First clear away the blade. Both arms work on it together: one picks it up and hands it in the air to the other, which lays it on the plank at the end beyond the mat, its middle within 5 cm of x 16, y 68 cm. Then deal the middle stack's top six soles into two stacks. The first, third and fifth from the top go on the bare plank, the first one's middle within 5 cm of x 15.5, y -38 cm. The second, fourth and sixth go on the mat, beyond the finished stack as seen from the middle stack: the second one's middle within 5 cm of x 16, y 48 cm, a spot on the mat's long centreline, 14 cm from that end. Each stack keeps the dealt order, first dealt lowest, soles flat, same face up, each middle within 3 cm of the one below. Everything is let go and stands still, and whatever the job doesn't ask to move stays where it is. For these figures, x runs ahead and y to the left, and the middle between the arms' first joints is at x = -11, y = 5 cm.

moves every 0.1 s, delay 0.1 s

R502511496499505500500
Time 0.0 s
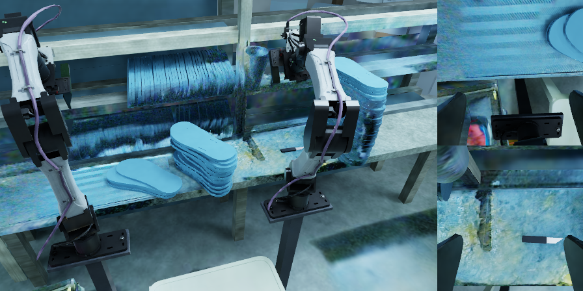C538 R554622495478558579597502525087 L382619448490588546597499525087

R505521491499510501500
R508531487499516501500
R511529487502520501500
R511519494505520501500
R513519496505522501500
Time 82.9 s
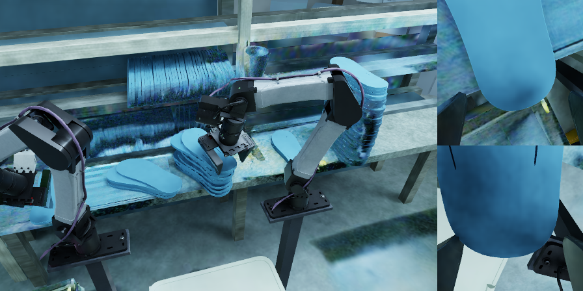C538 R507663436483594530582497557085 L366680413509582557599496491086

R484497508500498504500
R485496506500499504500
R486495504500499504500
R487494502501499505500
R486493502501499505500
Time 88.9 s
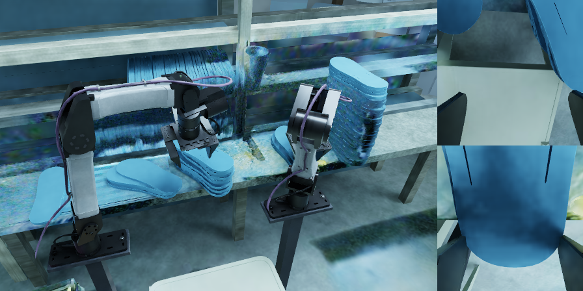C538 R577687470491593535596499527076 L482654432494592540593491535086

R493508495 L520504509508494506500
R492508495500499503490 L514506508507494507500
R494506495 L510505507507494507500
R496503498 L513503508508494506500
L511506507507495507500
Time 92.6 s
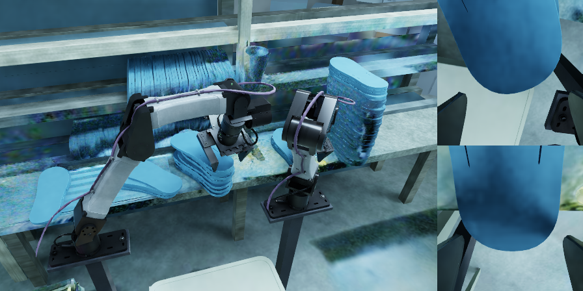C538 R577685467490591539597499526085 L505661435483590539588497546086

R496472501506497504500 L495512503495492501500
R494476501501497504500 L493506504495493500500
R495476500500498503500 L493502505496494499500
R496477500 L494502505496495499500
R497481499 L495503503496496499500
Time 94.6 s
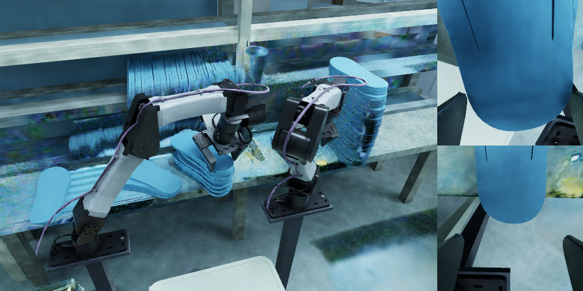C538 R576668467486588546596501527085 L501666441476592532581501558086

L501496501
L501496501
L501496501
L501496501501501499464
L501496501501501499464
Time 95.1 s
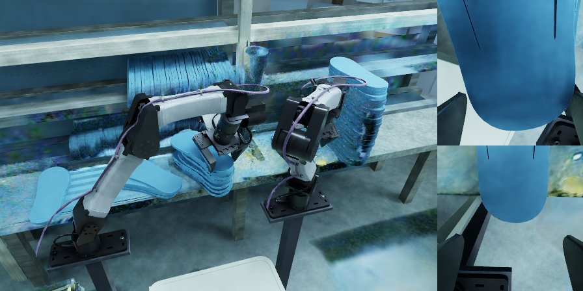C538 R576669467486588546596501527085 L501666440476592531581501558082

L501497501501501499472
L501496501501500499472
L501497501501500499472
L501497501
L501497501
L499489500504500498490
L497481498507501497490
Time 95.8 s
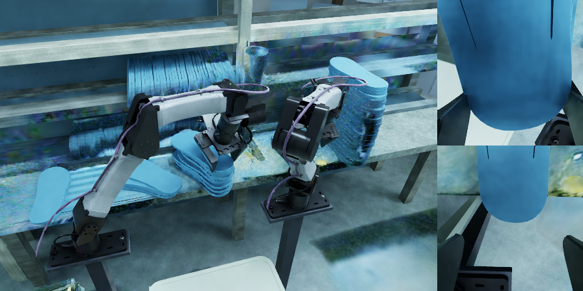C538 R576669467486588546596501527085 L502665441477592532582500558079

L485478495506504498490
L474479495505507501490
L464486495503510504490
L461492495501512506490
L469499499501510506490
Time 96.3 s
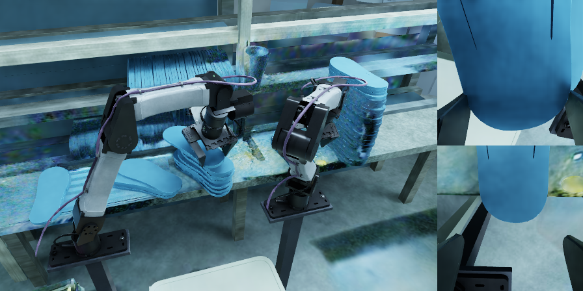C538 R576669467486588546596501527085 L493657437482592535585497552079

L468501501501508504490
L466503500502508504490
L466503499502507503490
L466500499502506502490
L465501500503506501490
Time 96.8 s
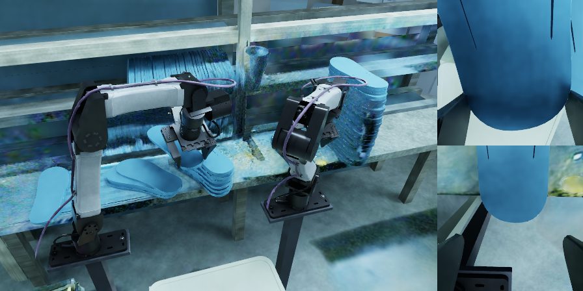C538 R576669467486588546596501527085 L477656434482592535590501544079

L461503498502505502490
L474503500502504502490
L475503501502504501490
L471505499501505502490
L460507496500505503490
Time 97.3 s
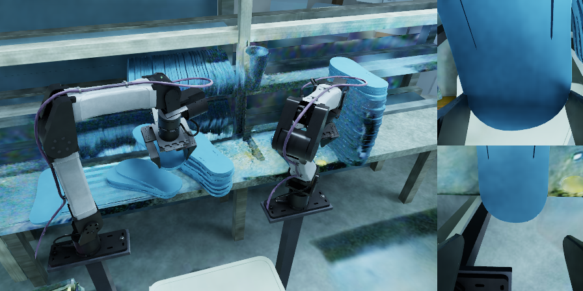C538 R576669467486588546596501527085 L463655431485591537592499540079

L471503498501504502490
L473502498501505501490
L471505497500506502490
L462507495499506502490
L473505496499505501490
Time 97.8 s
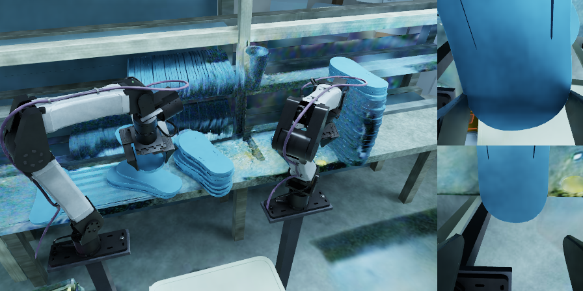C538 R576669467486588546596501527085 L448656429485591539593500537079

L474504496499506501490
L472505496498507501490
L464507494497506502490
L476504496498506501490
L477504496498507501490
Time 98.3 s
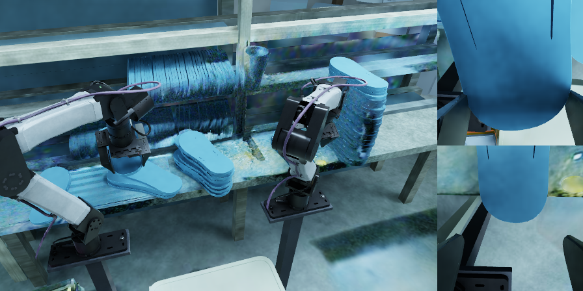C538 R576669467486588546596501527085 L431655426486591540594499534079

L473506495497508501490
L474507496497506501490
L474505496498508500490
L474505496498510500490
L469507496497509500490
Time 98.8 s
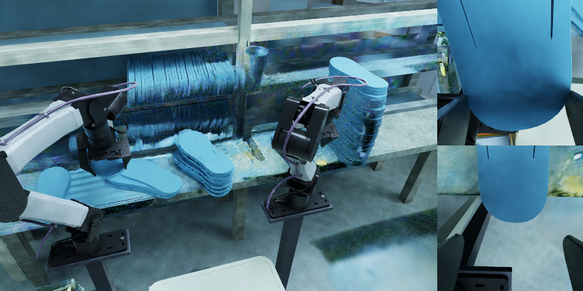C538 R576669467486588546596501527085 L420656423487591539595500532079

L470505497498511500490
L473505499499513500490
L475506500499514499490
L477507501499514499490
L477506503500515498490
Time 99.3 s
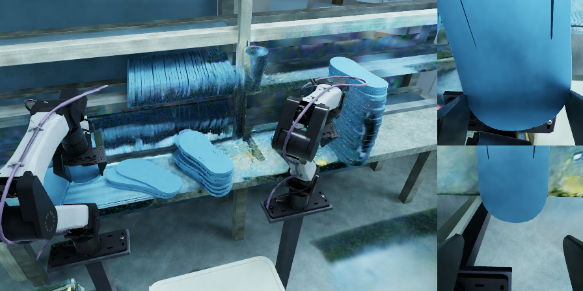C538 R576669467486588546596501527085 L404657418486592537595502531079

L477506505501515498490
L475506505502515498490
L474507506503516498490
L472508506503516498490
L470511506502517498490
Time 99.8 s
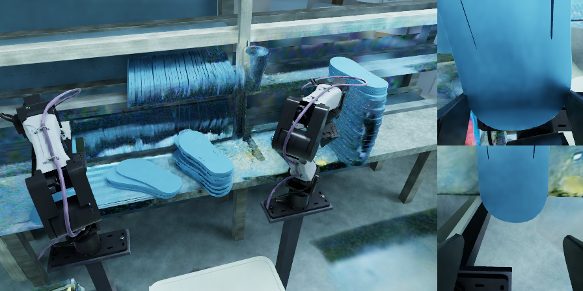C538 R576669467486588546596501527085 L392658414488592537596502527079

L468514506502517498490
L465516505503517498490
L462517504504517498490
L472514507505515499490
L473519509506515499490
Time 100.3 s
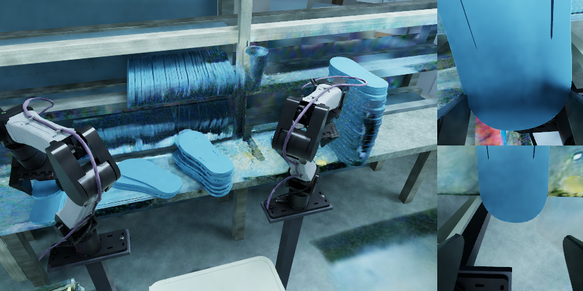C538 R576669467486588546596501527085 L379663410494594535598500517079

L472524510506514499490
L469529507505511499490
L475536510505509499490
L483537513505507499490
L489533514506505500490
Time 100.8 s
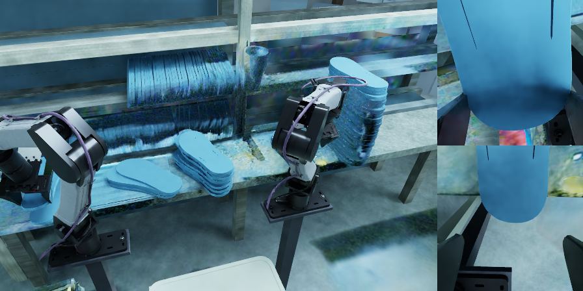C538 R576669467486588546596501527085 L370673409499594535600499507079

L490527514506503500490
L492523513506502499490
L493520513505502499490
L496519511505502498490
L498515510504501497490
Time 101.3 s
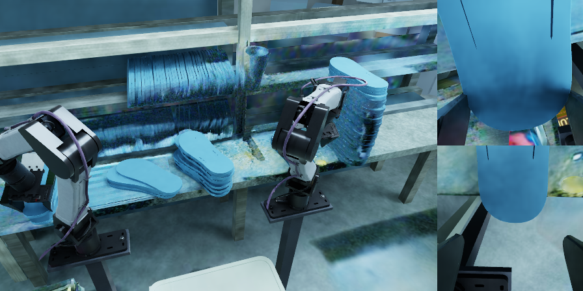C538 R576669467486588546596501527085 L367682410498593536600501504079

L500514510504501497490
L500514510504501496490
L502516509504501496490
L502517508504501495490
L502514508504501496490
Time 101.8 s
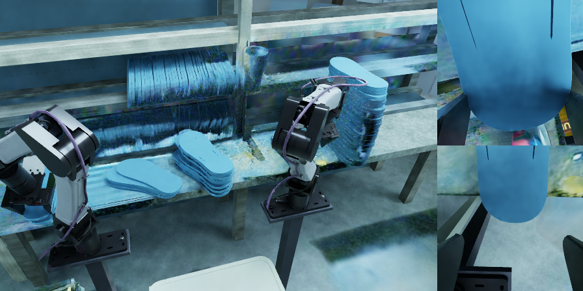C538 R576669467486588546596501527085 L367685410497593537600502504079

L502511509504501496490
L502508509504501496490
L503507508504501496490
L504507508503501495490
L504507508503501495490
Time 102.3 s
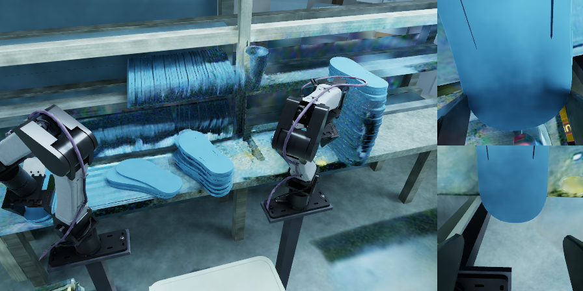C538 R576669467486588546596501527085 L366687411497593537600502503079

L504506506503501496490
L503503505502500498490
L502502503
L501501502
hold
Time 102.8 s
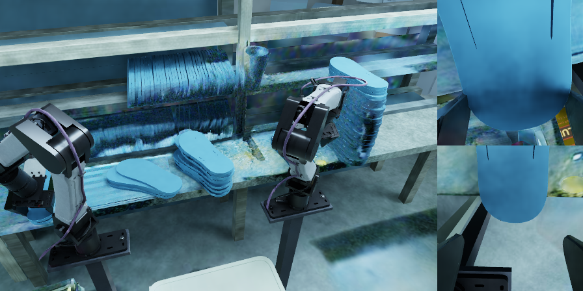C538 R576669467486588546596501527085 L367688412500592540600499503079

hold
hold
L501500499500500499514
L501500499500500499509
L501500499500500499508
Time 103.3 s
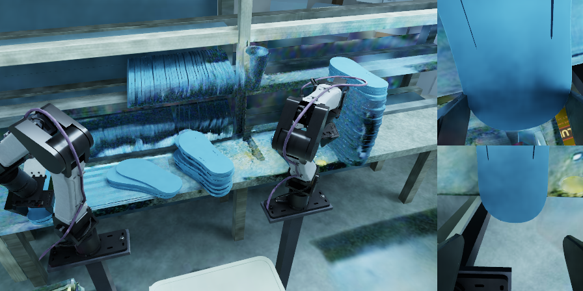C538 R576669467486588546596501527085 L367688413500592540600498503086

hold
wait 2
L500499496
L500498494
L500491492
L501484490
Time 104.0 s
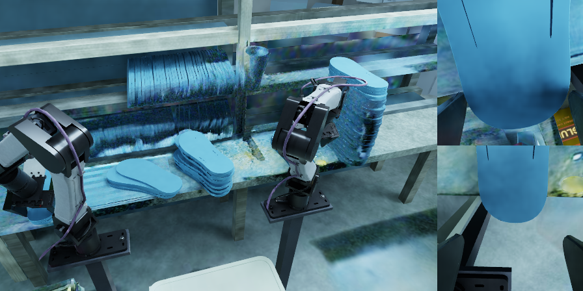C538 R576669467486588546596501527085 L367689412500592540600498504086

L501471493507501501500
L499459497514501502500
L499451500513502503500
L504450502508504501500
L507458503504505500500
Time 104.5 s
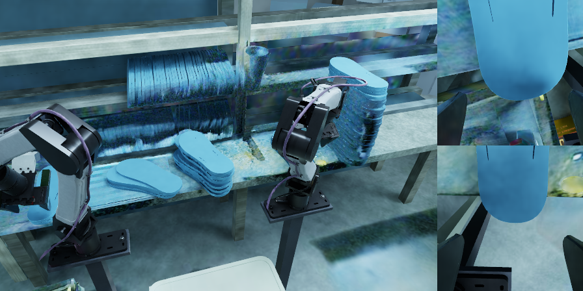C538 R576669467486588546596501527085 L365679410498588548600499506086

L509466500502503499500
L510479498
L509486497
L506490497
L503490498
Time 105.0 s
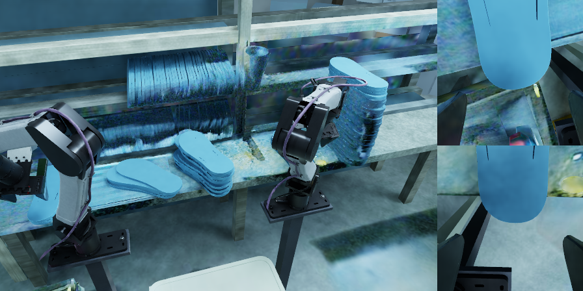C538 R576669467486588546596501527085 L366671411501587550600497504086

L501490499
L501490499
L500491499
L501494499
L501498499
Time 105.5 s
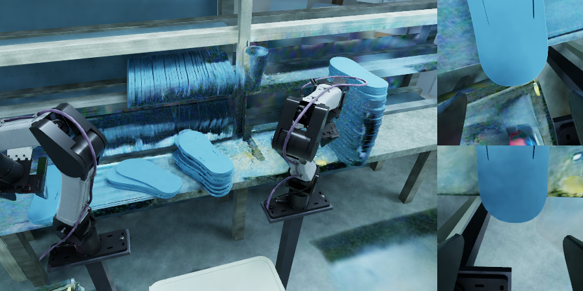C538 R576669467486588546596501527085 L367668410499586551600499503086

hold
hold
hold
hold
hold
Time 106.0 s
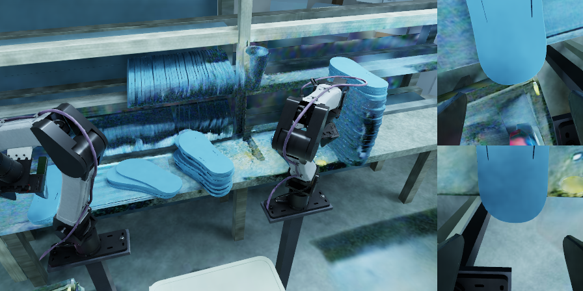C538 R576669467486588546596501527085 L367668410500586551600498503086

hold
hold
hold
hold
hold
